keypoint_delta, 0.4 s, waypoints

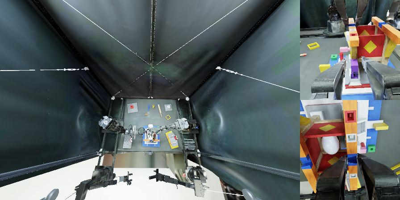R 28 1047 81, 4 100 2, 4 -2 100, 15. L -80 1086 87, 100 1 -2, -2 0 -100, 26. Camera 1234, 1 90 43, 100 -1 0

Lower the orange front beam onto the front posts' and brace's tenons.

R500500500501500515499500485 L498501499500499495500499504
